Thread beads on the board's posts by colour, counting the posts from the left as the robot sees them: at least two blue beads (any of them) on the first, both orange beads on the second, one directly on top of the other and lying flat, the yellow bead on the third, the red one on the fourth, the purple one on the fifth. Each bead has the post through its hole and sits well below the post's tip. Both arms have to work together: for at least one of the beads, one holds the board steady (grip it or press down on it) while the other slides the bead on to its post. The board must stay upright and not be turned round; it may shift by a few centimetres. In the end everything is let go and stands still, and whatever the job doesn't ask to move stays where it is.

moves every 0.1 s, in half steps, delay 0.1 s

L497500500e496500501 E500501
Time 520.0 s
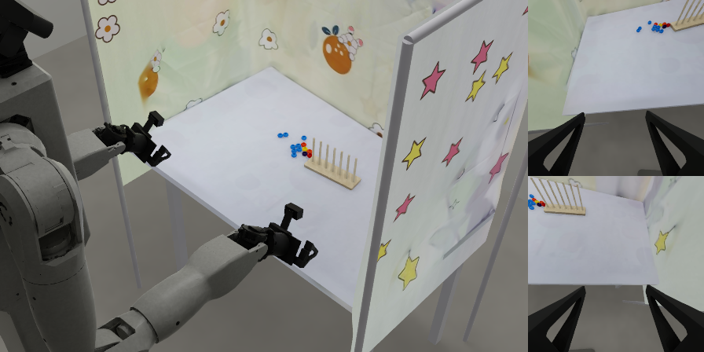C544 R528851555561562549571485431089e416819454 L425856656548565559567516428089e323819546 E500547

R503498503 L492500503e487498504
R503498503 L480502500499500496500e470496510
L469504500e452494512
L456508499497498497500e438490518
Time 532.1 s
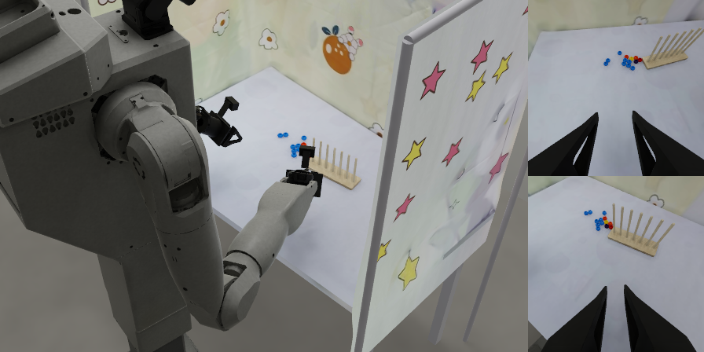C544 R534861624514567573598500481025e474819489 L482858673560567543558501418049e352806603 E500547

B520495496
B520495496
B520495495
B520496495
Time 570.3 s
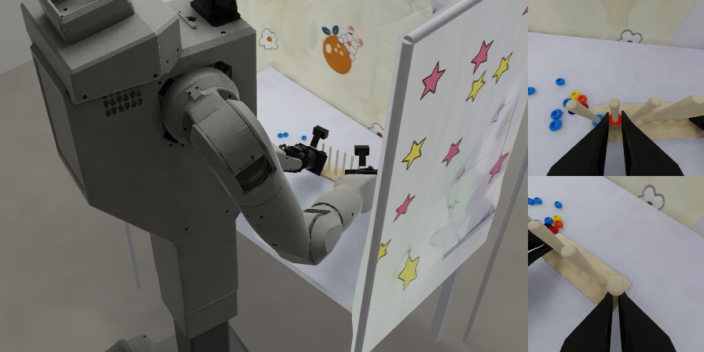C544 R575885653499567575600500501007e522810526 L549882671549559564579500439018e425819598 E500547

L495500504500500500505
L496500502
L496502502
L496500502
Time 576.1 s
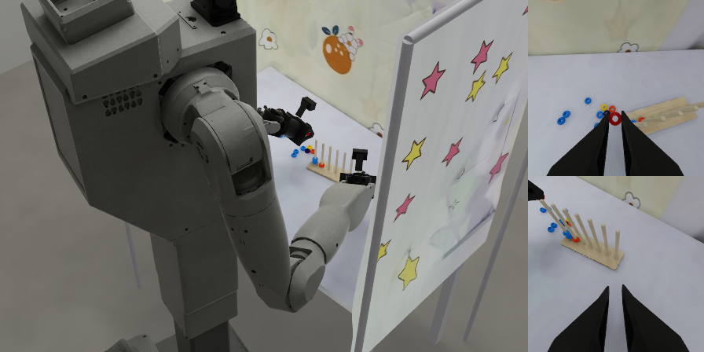C544 R569870630513567573598499483019e507817497 L539864683559563551565501424018e408815613 E500547

R471472452502524501500 L505454465499494497500
R462478451501524503500 L516462456500496496500
R461474445501528503500 L519466451502494497500
R463470458503522502500 L517474454501494498500
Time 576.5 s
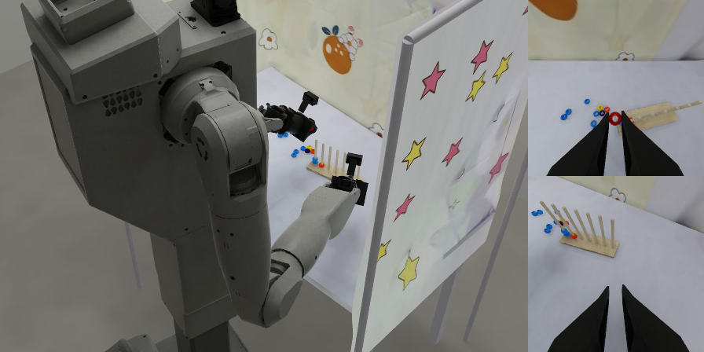C544 R566865620526567569594498466019e495819491 L541855677558561555568501427018e409816608 E500547

R458478453501522503500 L529486442499494497500
R464478445501526503500 L531496446502492497500
R473468453502526501500 L531498451500494496500
R465480462501520503500 L529510461
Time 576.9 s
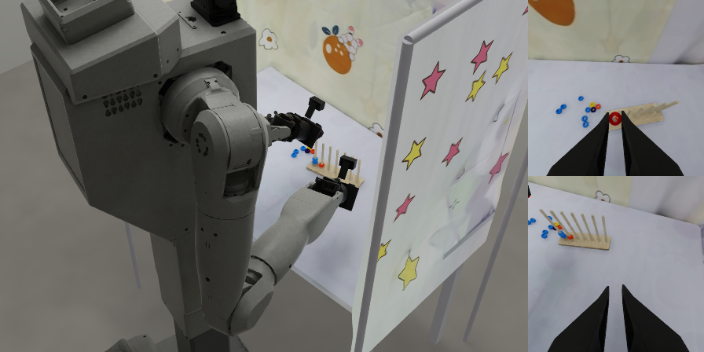C544 R561859610538567564587498450019e479818486 L546853667556559558571501430018e413818600 E500547

R471486468501518503500 L523516481
R476484471502516501500 L520516494
R484486473502514501500 L517514492
R488490481502508501500 L512510491
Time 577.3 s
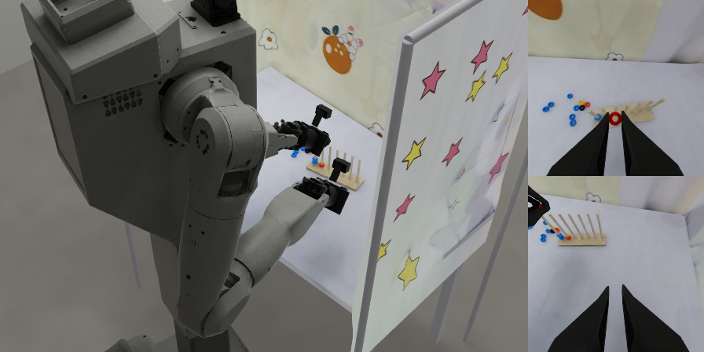C544 R556856604544567560580500441019e467817485 L551856663556559558572500430018e417819597 E500547

R494494491 L513508494
R499496497 L511508502
R503498499 L513506506
R503496499 L514506504
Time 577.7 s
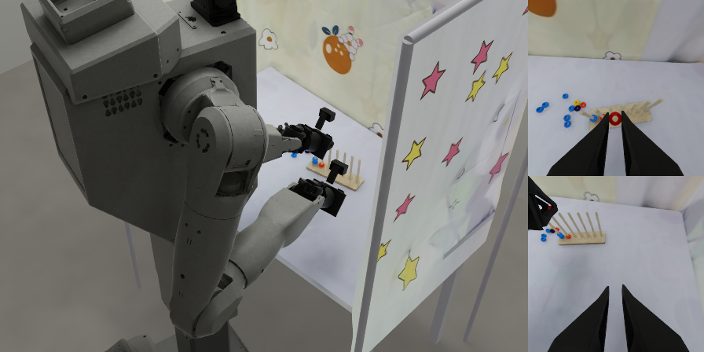C544 R554856602545567559579500439019e463816484 L553858662556559558572500430018e419819597 E500547

L513508501
L513508501
L508504503
L502500501
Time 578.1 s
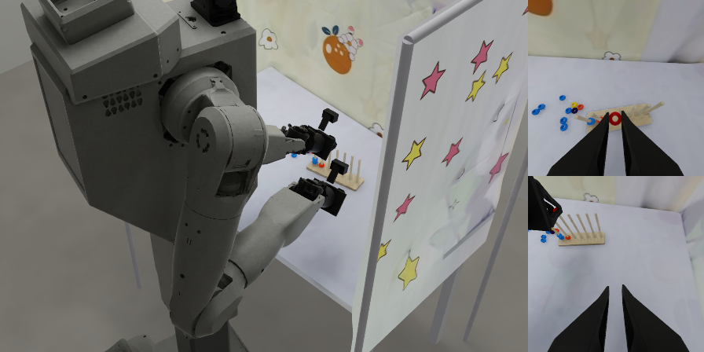C544 R554855602545567559579500439019e463816484 L555859662556559558572500431018e422819598 E500547

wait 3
L506504501
L511506502
L516506501
L518504502
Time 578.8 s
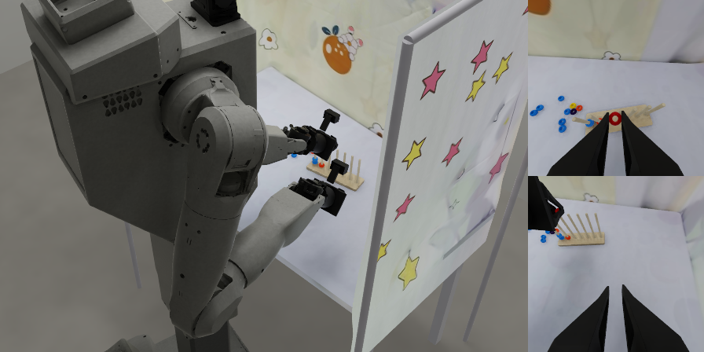C544 R554855602545567559579500439019e463816484 L556860663556559558572500431018e423819598 E500547

L518504502
L517506503
L513504501
L507500500
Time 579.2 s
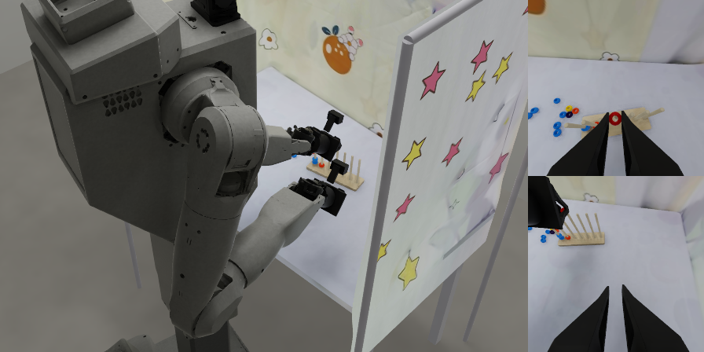C544 R554855602545567559579500439019e463816484 L559861663556559558572500431018e426819598 E500547

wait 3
L501504498
L501510498
L503526499
L500538500
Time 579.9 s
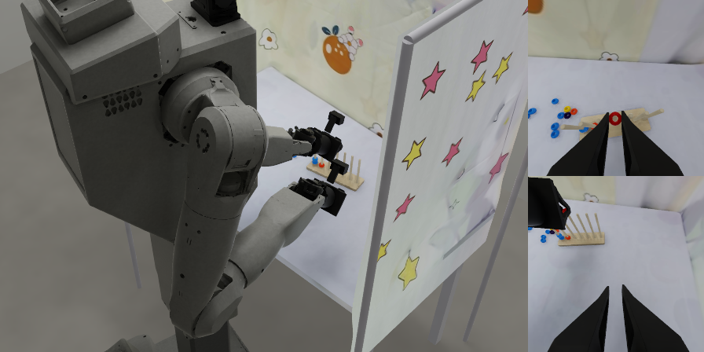C544 R554855602545567559579500439019e463816484 L560862663556559558572500431018e426819598 E500547

L500554500
L500562500
L500544500
L500538500
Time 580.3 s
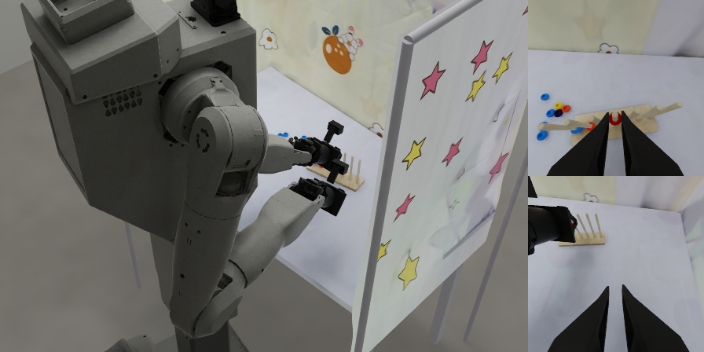C544 R554855602545567559579500439019e463816484 L560872663556559558572500431018e428819599 E500547

L502536501
L502538501
L498530499
L500524500
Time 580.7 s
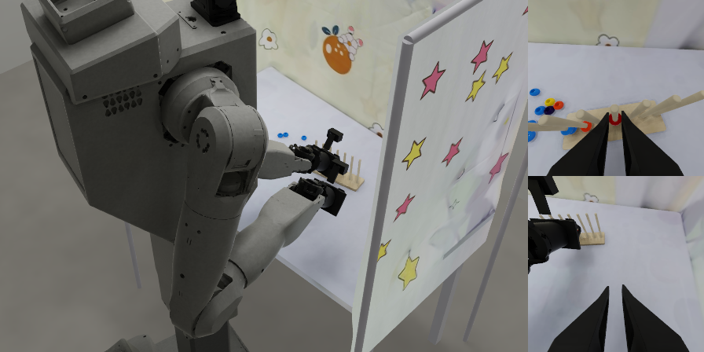C544 R554855602545567559579500439019e463816484 L560879663556559558572500431018e429819599 E500547

L503520499
L502518501
L502516501
L500516500
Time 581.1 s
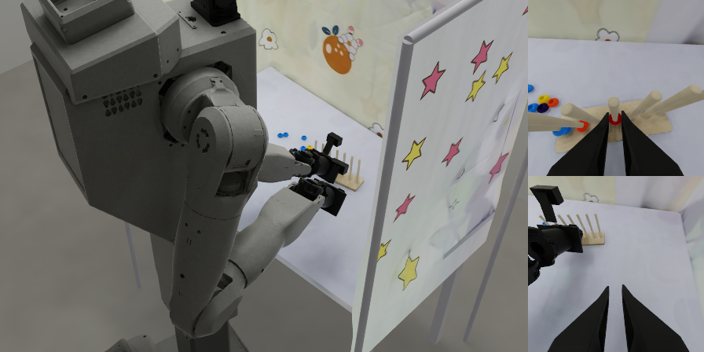C544 R554855602545567559579500439019e463816484 L560883663556559558572500431018e430819599 E500547

L501512498
L497506501500500500507
L494502506500500500507
L494500506500500500505
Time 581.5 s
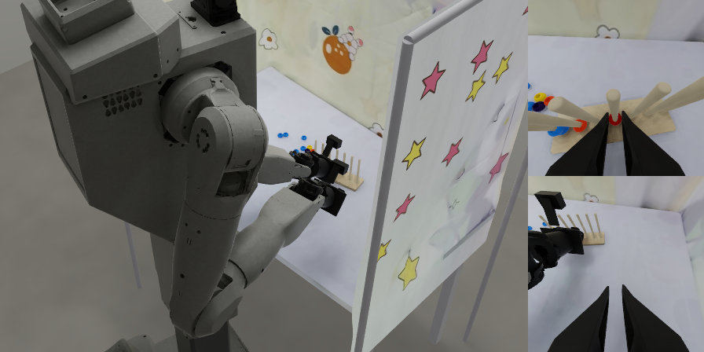C544 R554855602545567559579500439019e463816484 L560885663556559558572500431021e431819599 E500547

L495500504
L496502502
L496502502
L496502502
L496502502
L498502503
hold
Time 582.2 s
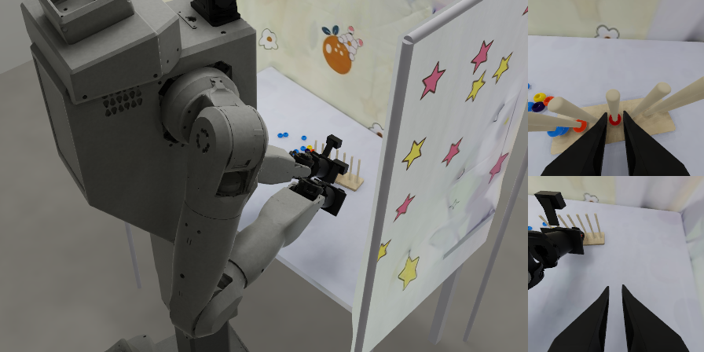C544 R554855602545567559579500439019e463816484 L560885663556559558572500431023e430819599 E500547

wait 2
L484492483
L470484469
L447478472500504500500
L428482484499506502500
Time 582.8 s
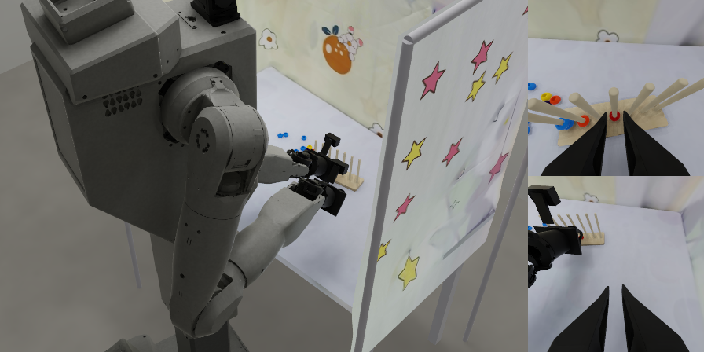C544 R554855602545567559579500439019e463816484 L557881661557558558572499430023e426819599 E500547

L431488509500520504500
L443492528500530504500
L448494546503536507500
L454490551503536507500
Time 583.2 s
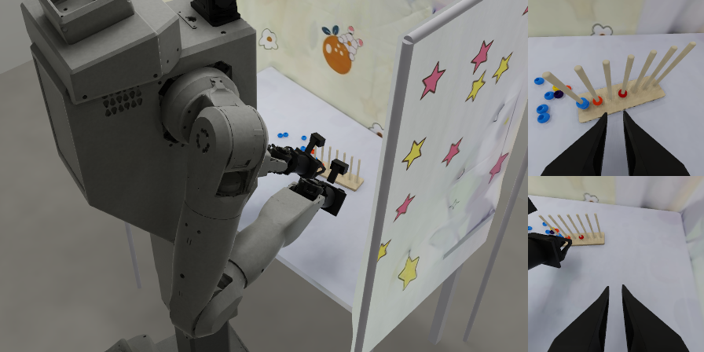C544 R554855602545567559579500439019e463816484 L546880660565560547559499419023e411817604 E500547

L459490547501536506500
L461492548502536504500
L461496551501536506500
L464498551501536506500
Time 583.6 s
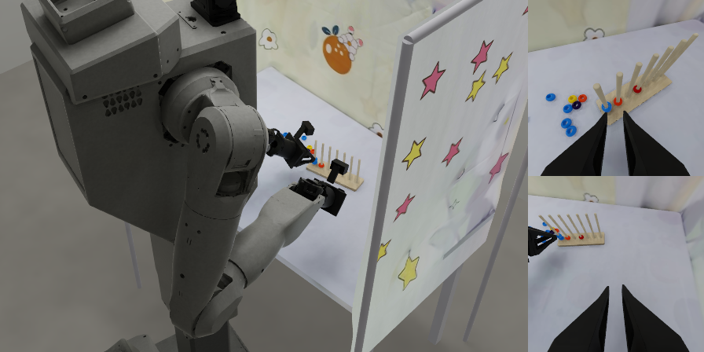C544 R554855602545567559579500439019e463816484 L539877668573562529536500407023e401811622 E500547

L468498555502534504500
L472496560502534504500
L477498561502536504500
L478498562504536505500
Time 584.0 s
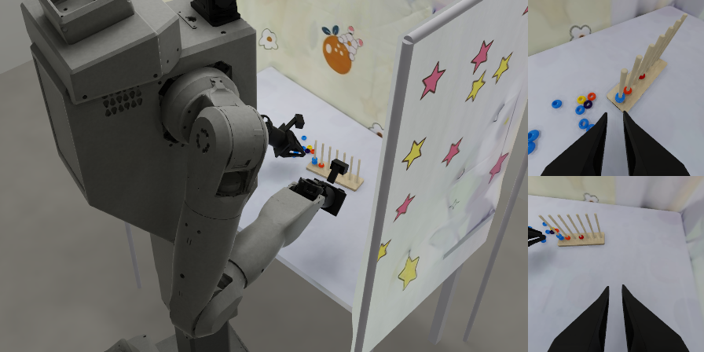C544 R554855602545567559579500439019e463816484 L533878675576564508510499401023e396803639 E500547

L481500566504534505500
L485500566502534504500
L493504569503534502500
L499504566503532502500
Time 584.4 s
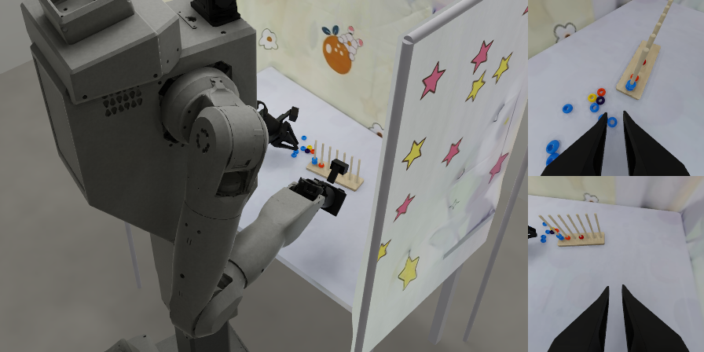C544 R554855602545567559579500439019e463816484 L529880684574566487484499401023e399796651 E500547

L505500548503518502500
L516500538503506499500
L519506523
L514518516
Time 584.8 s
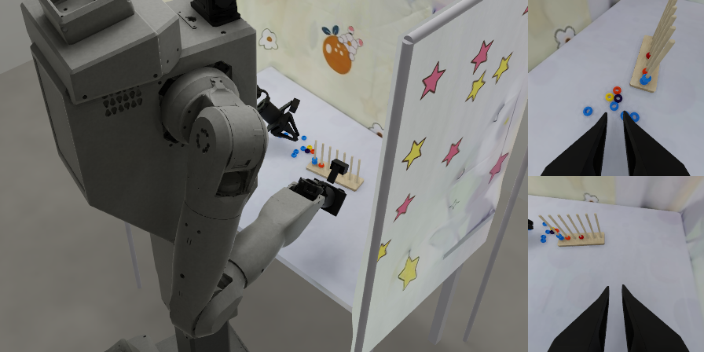C544 R554855602545567559579500439019e463816484 L530879694572567480473501404023e406794658 E500547

L515514509
L515512507
L518504509
L514508504500500500507
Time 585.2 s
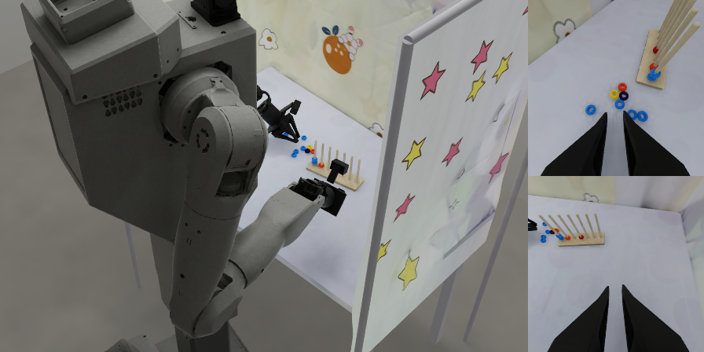C544 R554855602545567559579500439019e463816484 L531883697571567480473500404023e410795657 E500547

L511512497500500500507
L511514493
L510510492
L508504495
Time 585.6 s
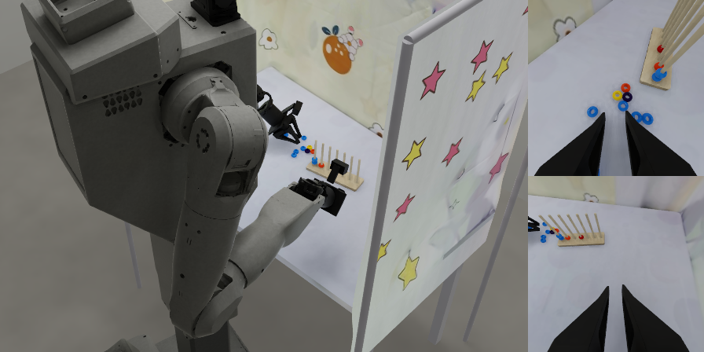C544 R554855602545567559579500439019e463816484 L532885697571568480473500404029e412796657 E500547

L507500497
L506500499
L504500498
L504500498
L504502498
L504502498
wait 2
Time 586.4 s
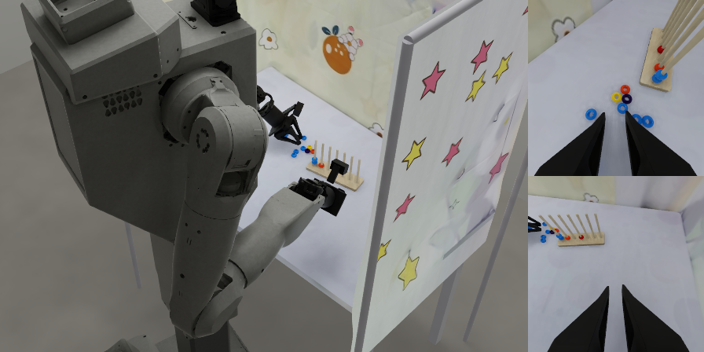C544 R554855602545567559579500439019e463816484 L533885697571567480473500404029e413796657 E500547

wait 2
L498508499
L498516499
L498516499
L501514498
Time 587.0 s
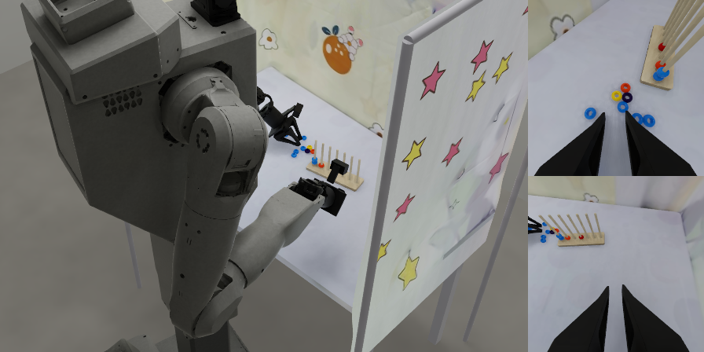C544 R554855602545567559579500439019e463816484 L532887697571567480472500404029e414796656 E500547

L503512499
L502510501
L500506493
L498504487
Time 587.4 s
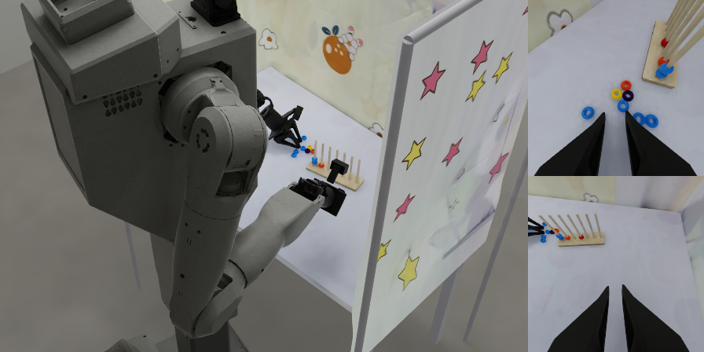C544 R554855602545567559579500439019e463816484 L532889697571567480473500404029e415797656 E500547

L497504486
L499502490
L494504494
L495504497
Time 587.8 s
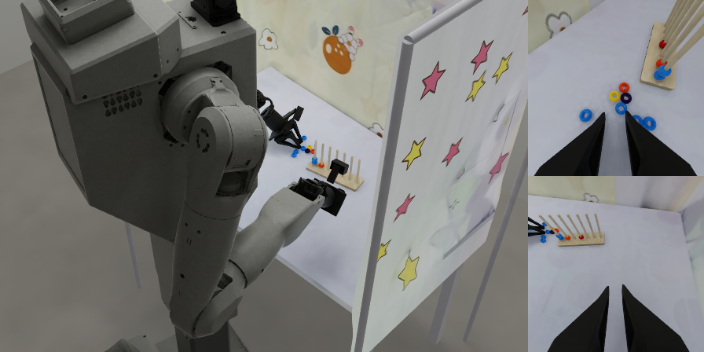C544 R554855602545567559579500439019e463816484 L533889696572567480472501404029e415797655 E500547

L497504498
L497502498
L497502498
L497502498
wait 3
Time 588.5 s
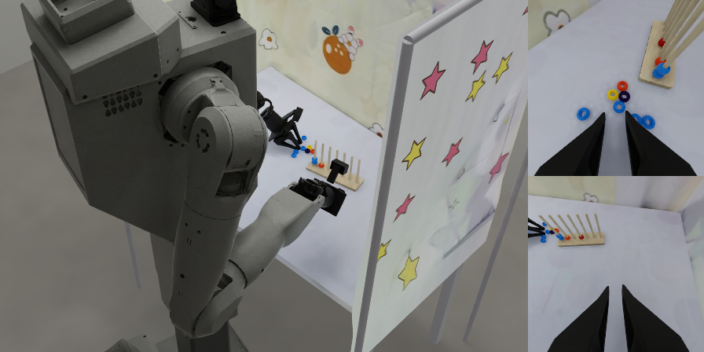C544 R554855602545567559579500439019e463816484 L532889695571567480472500404029e415798655 E500547

hold
L507500497
L514502492
L520500491
L525500487
L519500488498500499487
L514500490498500499487
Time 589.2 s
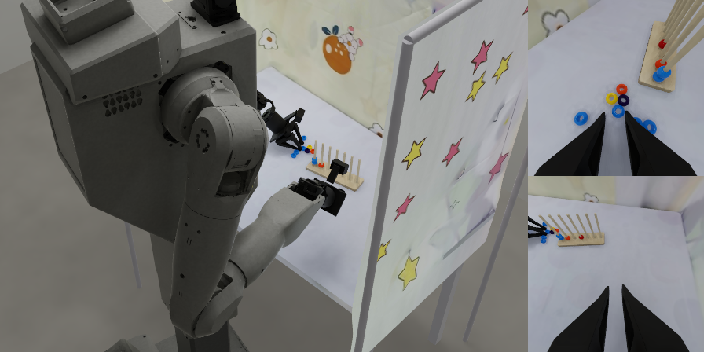C544 R554855602545567559579500439019e463816484 L534889694571567480473500404027e416798655 E500547

L505500496500500500492
hold
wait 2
L496478495500496500500
L491456492500492500500
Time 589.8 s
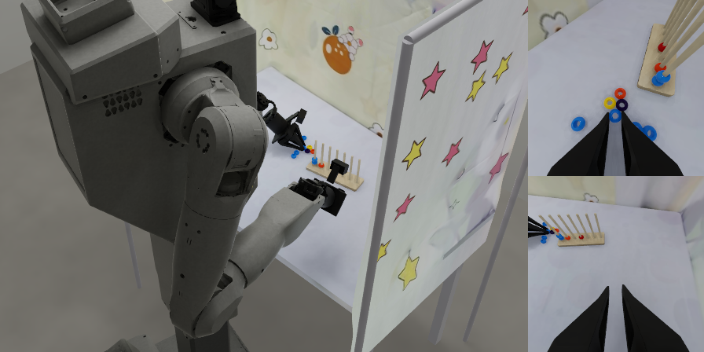C544 R554855602545567559579500439019e463816484 L536889693571568481474500403017e414798654 E500547

L490448486500480496500
L481464493502466497500
L481474477499462497500
L484480464497464498500
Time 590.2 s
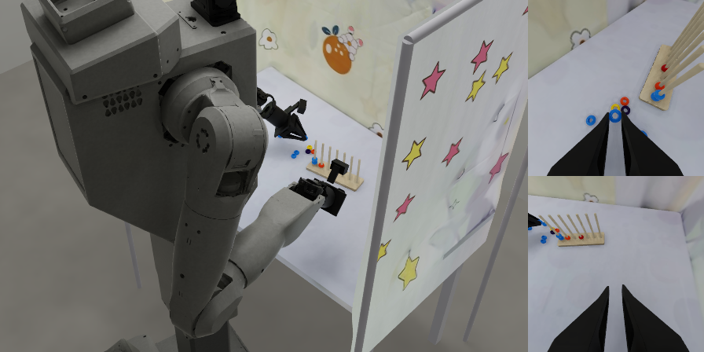C544 R554855602545567559579500439019e463816484 L535879694575566496492503400017e406798652 E500547

L493476458498464496500
L497472463499462494500
L497470463499462494500
L497474463496462495500
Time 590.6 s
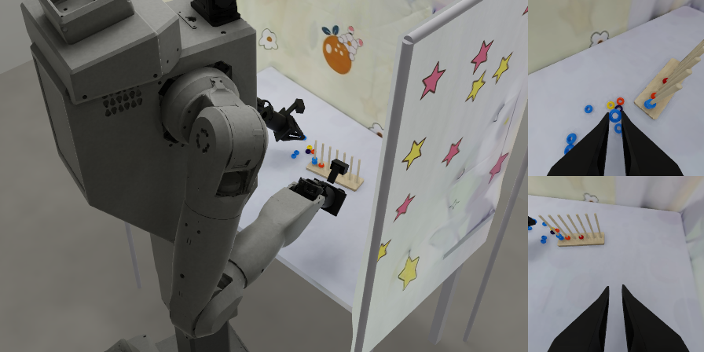C544 R554855602545567559579500439019e463816484 L534873689575564517519504402017e398802642 E500547

L499476460496464495500
L501474461497462493500
L502472463499462494500
L504474463497462493500
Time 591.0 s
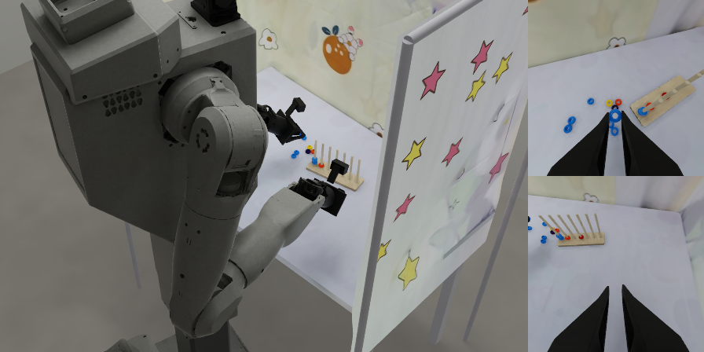C544 R554855602545567559579500439019e463816484 L533868685569562538545504411017e397808627 E500547

L504474463497462493500
L505472465498460492500
L506472464500460493500
L509472463499460494500
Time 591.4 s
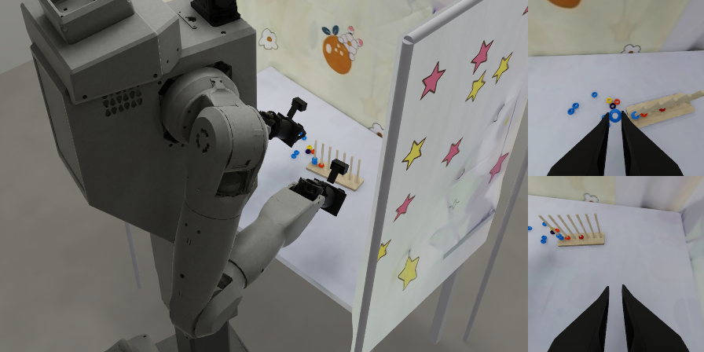C544 R554855602545567559579500439019e463816484 L533862679555560558571503429017e403814608 E500547

L520472460499472494500
L530470460499484494500
L525482478500494496500
L520494498
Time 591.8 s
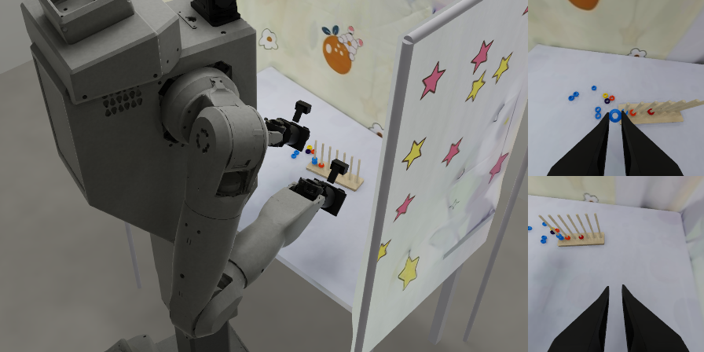C544 R554855602545567559579500439019e463816484 L535859672548560564580501440017e409817596 E500547

L516500508
L514502511
L514504508
L515504507e520504494
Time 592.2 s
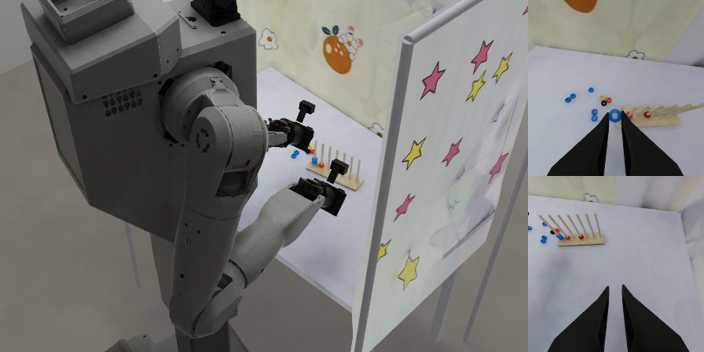C544 R554855602545567559579500439019e463816484 L538859672548559565580501440017e412818596 E500547

L510500506e517502492
L507500500
L501498503
L499498506
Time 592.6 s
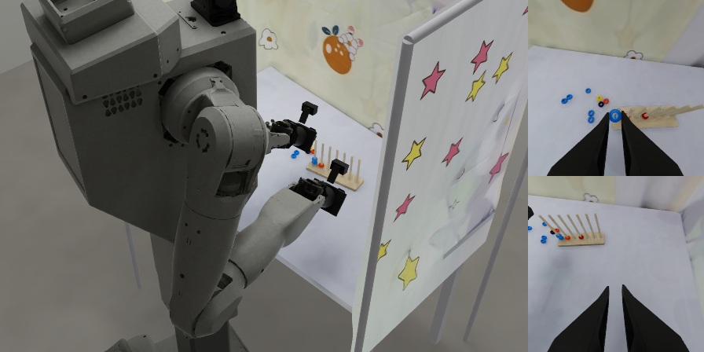C544 R554855602545567559579500439019e463816484 L540859672549559565580500440017e414818595 E500547

L499498506
L500498504
hold
hold
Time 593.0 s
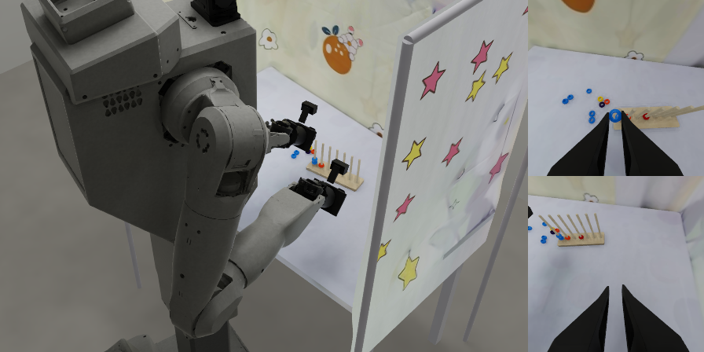C544 R554855602545567559579500439019e463816484 L540859672548559565580500440017e414818595 E500547

L505504503
L510508504
L513510501
L516508501
L516508501
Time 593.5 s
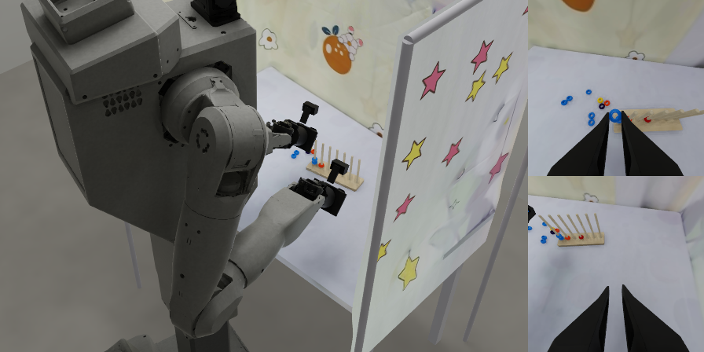C544 R554855602545567559579500439019e463816484 L541861674548559565580501440017e415818596 E500547

L514508500
L509504496
L505502496
L502500497
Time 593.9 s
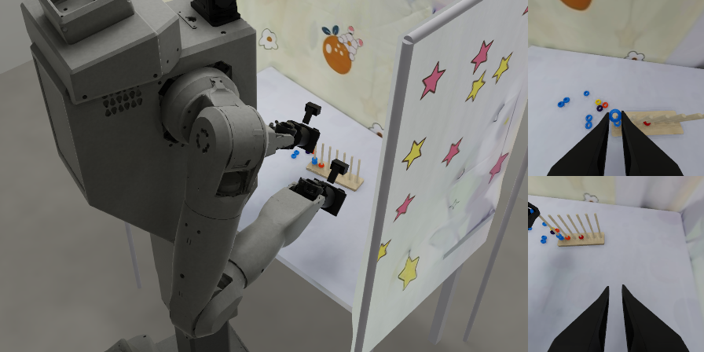C544 R554855602545567559579500439019e463816484 L543862675548558565580501441017e417819596 E500547

L502500497
L500500496
L502500497
L502500497
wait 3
